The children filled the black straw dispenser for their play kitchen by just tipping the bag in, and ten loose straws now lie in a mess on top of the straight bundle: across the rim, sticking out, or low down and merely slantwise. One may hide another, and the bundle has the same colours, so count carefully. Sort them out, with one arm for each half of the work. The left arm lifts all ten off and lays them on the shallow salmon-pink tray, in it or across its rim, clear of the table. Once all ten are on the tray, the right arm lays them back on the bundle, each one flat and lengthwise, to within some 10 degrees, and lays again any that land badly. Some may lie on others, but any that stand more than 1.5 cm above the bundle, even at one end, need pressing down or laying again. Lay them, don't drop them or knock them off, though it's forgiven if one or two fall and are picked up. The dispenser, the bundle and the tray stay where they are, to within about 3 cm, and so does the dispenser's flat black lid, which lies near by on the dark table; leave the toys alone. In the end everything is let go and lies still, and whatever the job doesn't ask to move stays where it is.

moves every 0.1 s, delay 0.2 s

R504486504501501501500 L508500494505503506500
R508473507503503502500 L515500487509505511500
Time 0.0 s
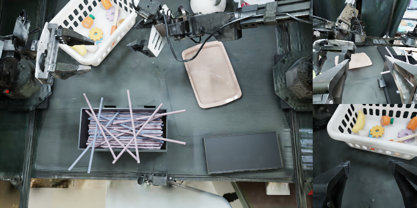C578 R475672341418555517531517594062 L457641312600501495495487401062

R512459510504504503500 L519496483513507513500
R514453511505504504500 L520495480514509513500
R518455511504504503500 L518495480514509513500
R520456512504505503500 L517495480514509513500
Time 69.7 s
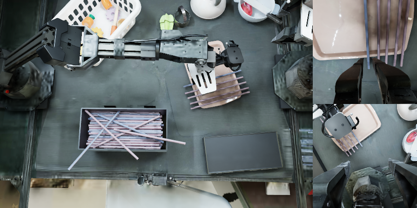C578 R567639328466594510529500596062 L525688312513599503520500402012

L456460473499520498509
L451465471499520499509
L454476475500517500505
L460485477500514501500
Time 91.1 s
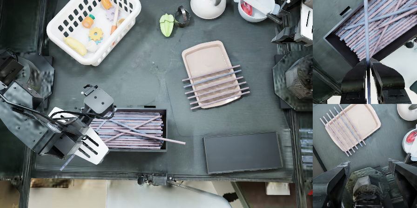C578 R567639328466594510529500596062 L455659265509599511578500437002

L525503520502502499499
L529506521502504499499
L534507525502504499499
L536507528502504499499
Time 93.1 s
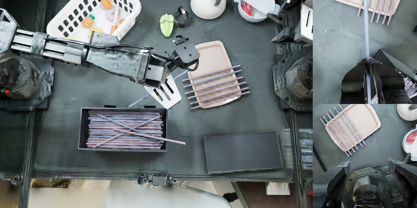C578 R567639328466594510529500596062 L502665301521597512555498416002

L526514520501504499499
L532517524501505499499
L522513520
L522513520500502498499
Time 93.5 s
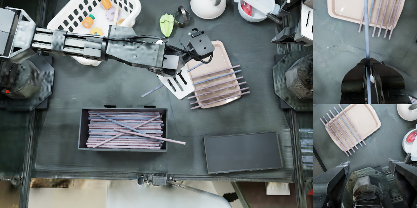C578 R567639328466594510529500596062 L511669307523597512550499413002

L526516519501504498499
L531520522501505498499
L522514518
L521516518500502499499
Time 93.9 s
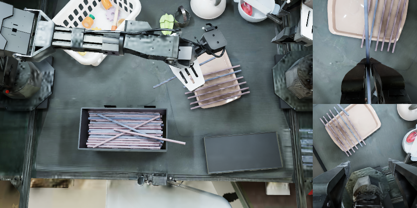C578 R567639328466594510529500596062 L519675313525596512545499411002

L525520518500504498499
L528524521501505498499
L520516516501503498499
L519519515500503499499
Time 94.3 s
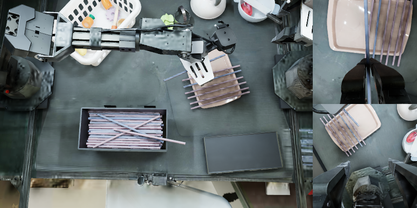C578 R567639328466594510529500596062 L527681319527596511540499408002

L522523514500504498499
L524529515501505498499
L523531517501506497499
L521533515501507497499
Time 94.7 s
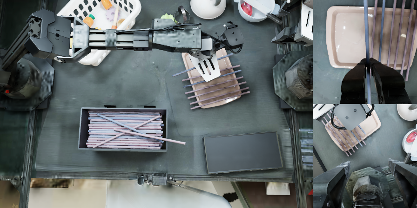C578 R567639328466594510529500596062 L534689323529595511535500406002

L515522510500504497499
L511516507
L510514505500501498499
L507511504
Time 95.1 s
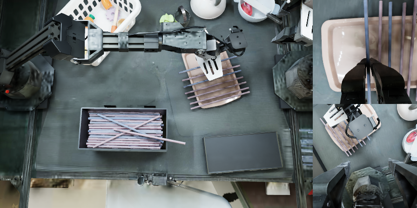C578 R567639328466594510529500596062 L539699327531594510528500404002

L503506504
L503499504
L502499504
L501498504500499499514
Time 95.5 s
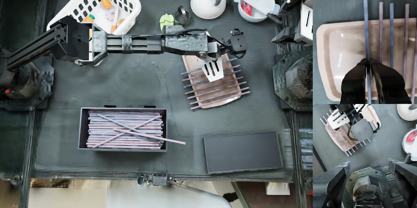C578 R567639328466594510529500596062 L541702327532594510527501404002

L501497504500499499511
L499491503500500499507
L497486502
L492475499
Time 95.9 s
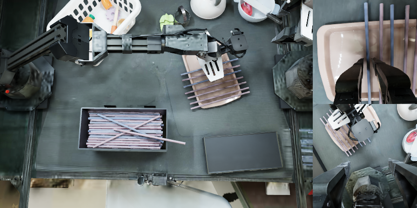C578 R567639328466594510529500596062 L541702327532594510528500404012

L489460497
L492464497
L495477496
L498488496
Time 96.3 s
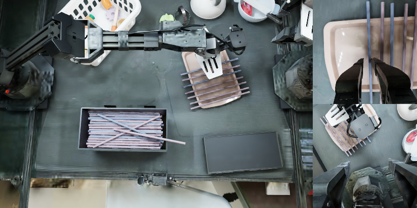C578 R567639328466594510529500596062 L538695328532594510528501404012

L499490496
L499491496
L500490496
L499492498
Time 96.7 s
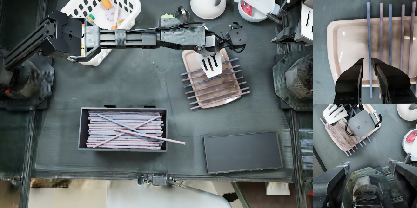C578 R567639328466594510529500596062 L538694328532594510528501404012

L499496497
L499498499
hold
hold
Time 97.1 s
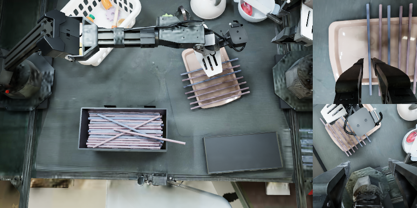C578 R567639328466594510529500596062 L538692327533594510528500404012

L500500498
hold
L493493488500503499500
L486486478500507497500
L482481470500509496500
L480479468500508496500
L481483470500507497500
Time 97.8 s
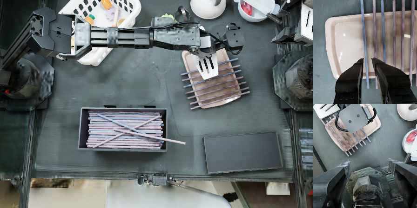C578 R567639328466594510529500596062 L533688322535593508522500402012

L481483472500507497509
L480484473500507498509
L480484471500506498506
L480483470500507498500
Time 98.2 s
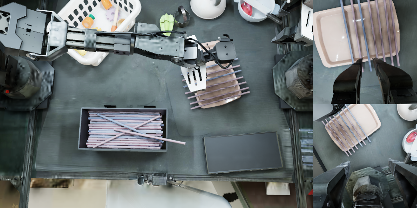C578 R567639328466594510529500596062 L526681311539592504513499401020

L480484469500507498500
L480484470500506497500
L480484471500506498500
L480485471500506498500
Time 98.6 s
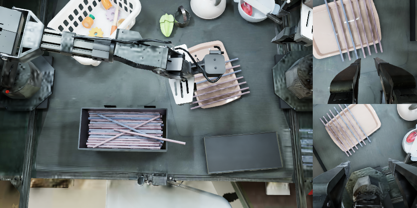C578 R567639328466594510529500596062 L519673300543590501505499400021

L480485471500506498500
L480486472500506498500
L481486471500506498500
L481486471500506498500
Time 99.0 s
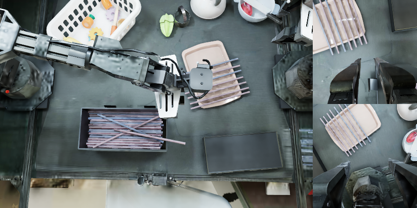C578 R567639328466594510529500596062 L511665289546589497496498400021

L480491469501506499500
L479495469501506499500
L480498470501506499500
L487501479501504500500
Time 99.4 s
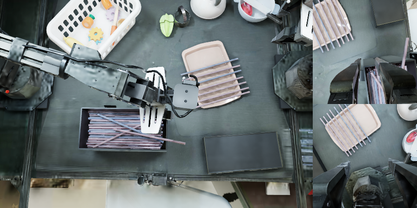C578 R567639328466594510529500596062 L503658278549587493488499401021

L490507483501502500500
L492511486501502500500
L492513485
L493512486500502501500
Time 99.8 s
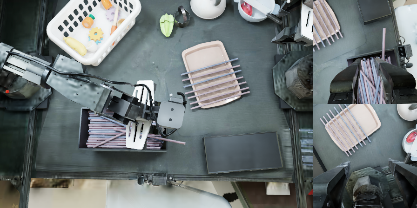C578 R567639328466594510529500596062 L498657271550586491483499401021

L495511489500502501500
L496511492
L497511493501501501500
L498510493
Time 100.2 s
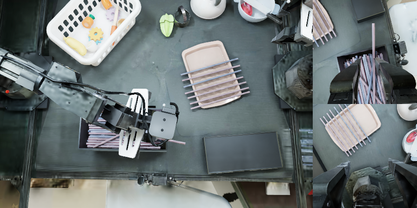C578 R567639328466594510529500596062 L495658267551585489480499402021

L498511492
L497510493501501500500
L499510495
L501509498
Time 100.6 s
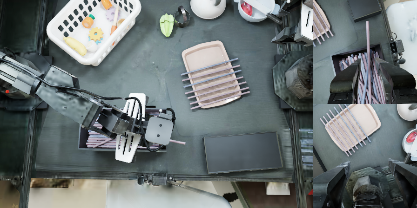C578 R567639328466594510529500596062 L494658264551585488479500402021

L503509500
L502509500
L502509500
L502509500
L502509500
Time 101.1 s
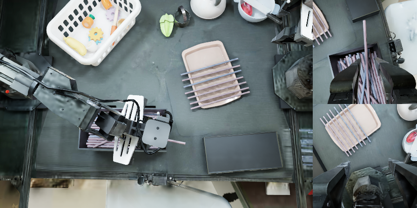C578 R567639328466594510529500596062 L494658264552585488478500402021

L502509500
L501507500
L501505500
L501503500
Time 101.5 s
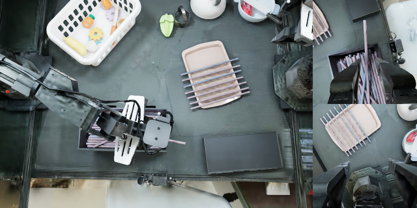C578 R567639328466594510529500596062 L494660264551585489478500402021

hold
hold
hold
hold
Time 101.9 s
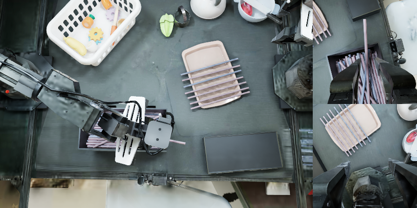C578 R567639328466594510529500596062 L494661264551585489478500402021

L500511500
L501523501
L500520501
L500515501
L499512501
L499509501
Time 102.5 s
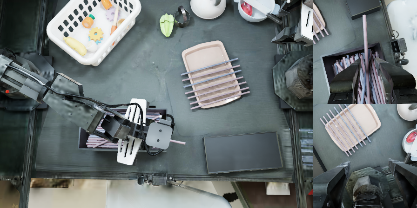C578 R567639328466594510529500596062 L494666263551585489478500402021

L499504501
L500501501
L499500501
L499500501
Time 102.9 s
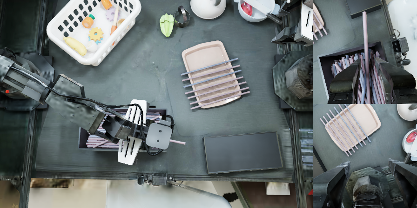C578 R567639328466594510529500596062 L494668264551585489478500402021

hold
L499499501500499501479
L499499501500499501479
L501493501500500500491
L501487500
L501478499
